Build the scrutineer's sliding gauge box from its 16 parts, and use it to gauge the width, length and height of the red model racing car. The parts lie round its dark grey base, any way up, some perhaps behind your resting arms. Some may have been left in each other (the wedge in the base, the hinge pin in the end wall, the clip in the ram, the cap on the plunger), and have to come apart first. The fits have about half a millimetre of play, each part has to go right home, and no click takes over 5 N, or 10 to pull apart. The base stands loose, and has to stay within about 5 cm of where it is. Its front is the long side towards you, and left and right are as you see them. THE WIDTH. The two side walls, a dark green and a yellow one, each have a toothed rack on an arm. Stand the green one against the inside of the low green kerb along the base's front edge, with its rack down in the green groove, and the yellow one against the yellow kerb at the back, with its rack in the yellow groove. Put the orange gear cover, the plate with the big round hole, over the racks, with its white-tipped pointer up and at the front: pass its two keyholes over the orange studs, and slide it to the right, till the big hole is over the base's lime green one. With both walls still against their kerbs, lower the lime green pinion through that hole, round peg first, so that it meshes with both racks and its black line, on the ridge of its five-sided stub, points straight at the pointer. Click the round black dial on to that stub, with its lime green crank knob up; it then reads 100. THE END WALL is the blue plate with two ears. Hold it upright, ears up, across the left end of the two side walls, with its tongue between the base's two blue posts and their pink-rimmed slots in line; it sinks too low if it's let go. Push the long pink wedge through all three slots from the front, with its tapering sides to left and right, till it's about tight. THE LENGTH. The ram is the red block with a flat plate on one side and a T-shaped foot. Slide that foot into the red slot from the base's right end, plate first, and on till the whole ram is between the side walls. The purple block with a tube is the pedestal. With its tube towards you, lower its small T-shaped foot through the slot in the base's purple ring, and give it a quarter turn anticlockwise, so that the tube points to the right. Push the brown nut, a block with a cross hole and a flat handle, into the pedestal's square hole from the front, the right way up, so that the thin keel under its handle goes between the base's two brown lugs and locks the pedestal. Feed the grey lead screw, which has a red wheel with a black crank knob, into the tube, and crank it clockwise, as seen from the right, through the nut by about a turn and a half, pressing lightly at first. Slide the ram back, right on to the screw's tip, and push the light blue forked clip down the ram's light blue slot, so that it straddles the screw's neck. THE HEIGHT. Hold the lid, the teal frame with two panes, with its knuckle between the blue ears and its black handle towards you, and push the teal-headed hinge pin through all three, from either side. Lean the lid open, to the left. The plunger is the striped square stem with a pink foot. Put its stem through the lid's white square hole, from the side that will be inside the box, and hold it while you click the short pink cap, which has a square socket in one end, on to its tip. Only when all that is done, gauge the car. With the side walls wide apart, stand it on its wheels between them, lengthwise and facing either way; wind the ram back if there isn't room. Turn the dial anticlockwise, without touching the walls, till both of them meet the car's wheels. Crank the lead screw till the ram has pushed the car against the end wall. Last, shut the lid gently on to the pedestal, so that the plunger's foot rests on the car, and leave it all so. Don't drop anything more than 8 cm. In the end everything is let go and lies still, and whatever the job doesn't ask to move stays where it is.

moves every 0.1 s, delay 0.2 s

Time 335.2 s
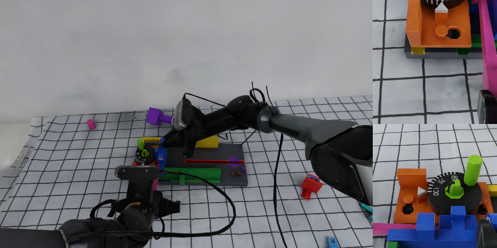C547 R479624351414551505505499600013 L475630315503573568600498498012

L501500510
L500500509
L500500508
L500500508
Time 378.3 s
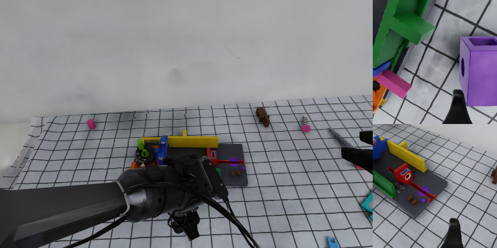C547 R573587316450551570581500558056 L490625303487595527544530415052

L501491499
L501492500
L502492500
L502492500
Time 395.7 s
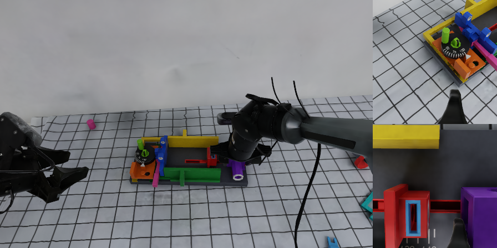C547 R529634339502597524600499496050 L442593312550562561579497439056

R499504500
R499504500
R500503500500498500490
R500503500500495500490
R501503500500490500490
R502502500500485500490
R502501500500486500490
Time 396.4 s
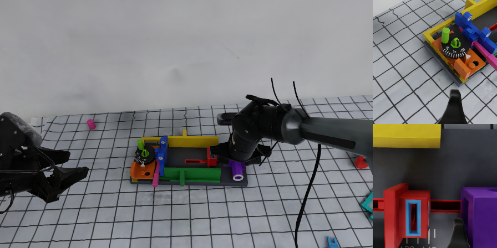C547 R529634339501597524600499500050 L442593312550562561579497439056

R502501500500488500490
R501501500500493500490
R500501500500496500490
hold
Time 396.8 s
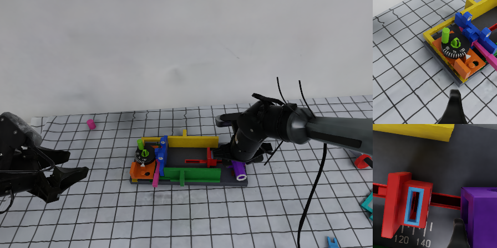C547 R529634339498597524599499513050 L442593312550562561579497439056

hold
hold
hold
hold
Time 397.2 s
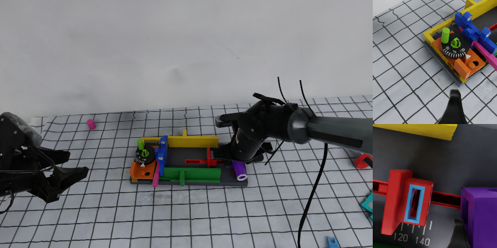C547 R529634339497597524599499514050 L442593312550562561579497439056

hold
R501501500499497500490
R501501500499494500490
R502501500500487499490
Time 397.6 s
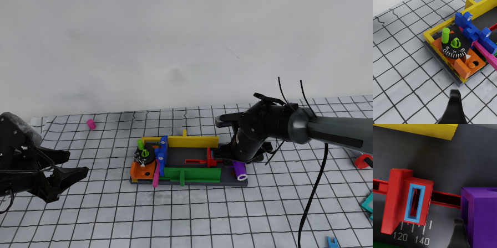C547 R529634339497597524599499515050 L442593312550562561579497439056

R502501500500481499490
R503501501500477499490
R503501501500475499490
R503501501500474499490
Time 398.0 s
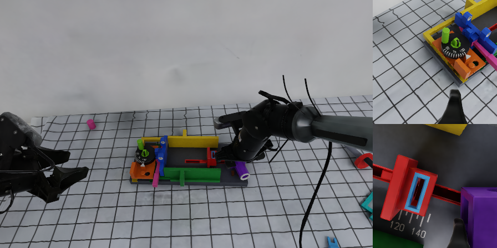C547 R530634339493597522594499533050 L442593312550562561579497439056

R503502501500474499490
R503502501500475499490
R503502501500475499490
R502501501500475499490
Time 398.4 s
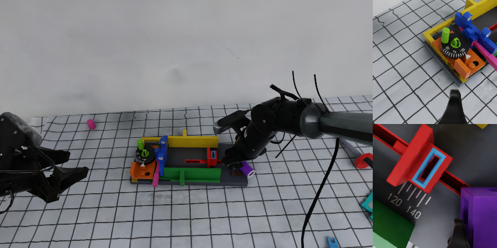C547 R530634340486597519579499562050 L442593312550562561579497439056

R502501501500474499490
R502501501499474499490
R502501502499474499490
R502501502499474499490
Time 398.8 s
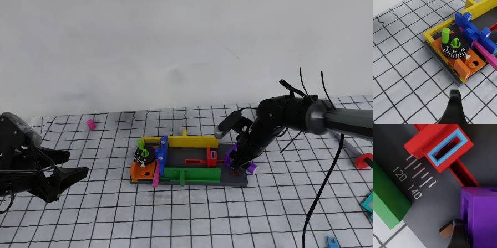C547 R531634340481597515558499581050 L442593312550562561579497439056

R502501502499474499490
R501501502499474499490
R501501502499474499490
R501501502499475499490
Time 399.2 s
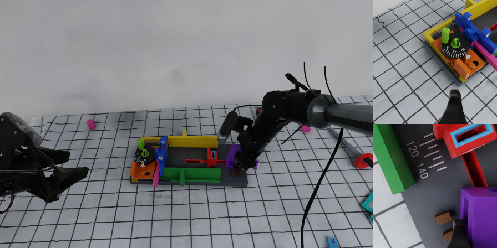C547 R531634341478597510536499593050 L442593312550562561579497439056

R501501502499475499490
R501501501499480499490
R501501501499485499490
R501501500499491499490
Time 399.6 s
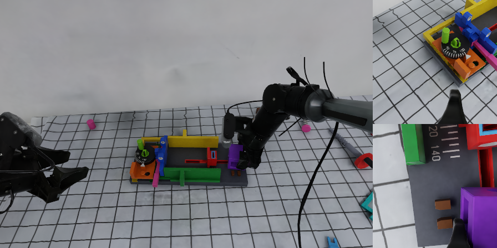C547 R531634342476597503507499600050 L442593312550562561579497439056

R501501500499496499490
hold
hold
hold
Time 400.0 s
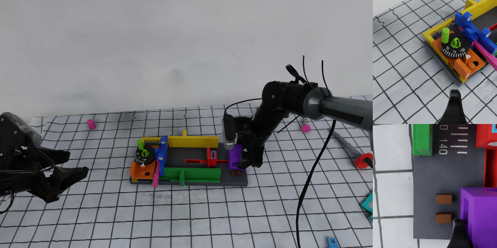C547 R531634342476597502503499600050 L442593312550562561579497439056

hold
hold
hold
hold
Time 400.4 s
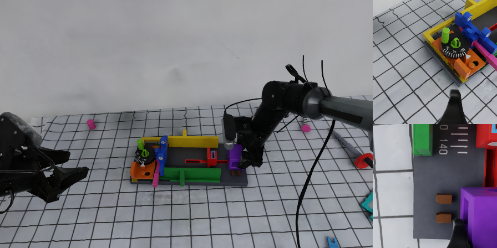C547 R531634342476597501502499600050 L442593312550562561579497439056

hold
hold
R500500500500500500515
R500500500500500500515
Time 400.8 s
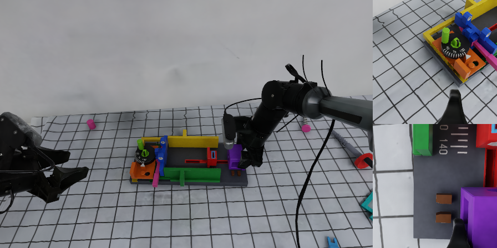C547 R531634342476597501502500600050 L442593312550562561579497439056

R500501500500500500513
hold
R500498500
R500498500
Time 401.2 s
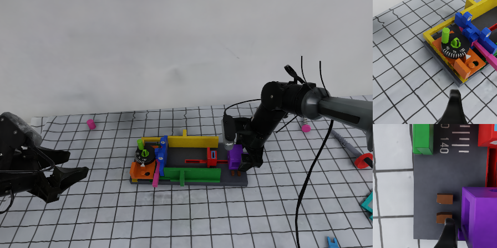C547 R531635342477597500502500600063 L442593312550562561579497439056

R500498499
R501495499
R501492499
R504484499
R506476500
R507468499
R506463498
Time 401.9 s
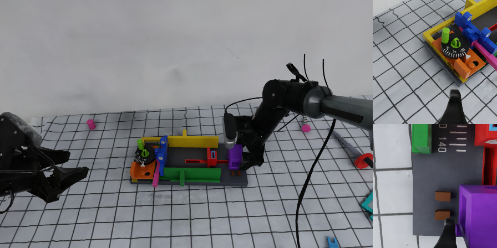C547 R532630343476597501502499600063 L442593312550562561579497439056

R506464500503503501476
R505465503506505502476
R507478513506513502488
R510490520504519501500
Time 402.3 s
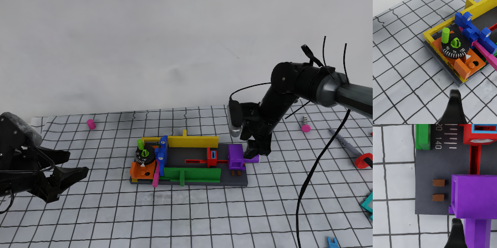C547 R534620343475597505503495600041 L442593312550562561579497439056

R513499525503524501500
R513501530504525502500
R513503531504526502500
R513503531504526503500
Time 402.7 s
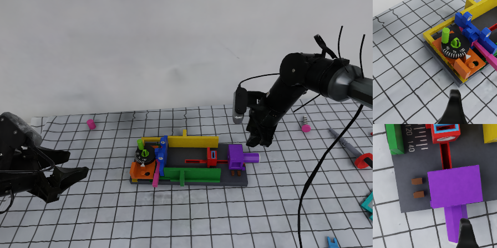C547 R538618349477596514524492597040 L442593312550562561579497439056

R513502530504526503500
R514501530504526504500
R515500530504525505500
R515500531505525505500
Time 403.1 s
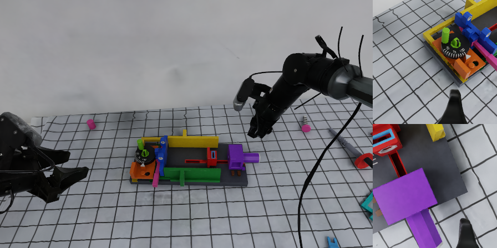C547 R543619359480595524553489584040 L442593312550562561579497439056

R516499530505525505500
R515499530505525506500
R516498530505525507500
R516498530506525507500
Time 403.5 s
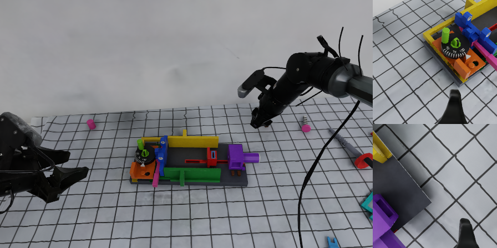C547 R547619367484593532571489569040 L442593312550562561579497439056

R517498529506524507500
R517497529507524508500
R518497528507524508500
R518496528507524509500
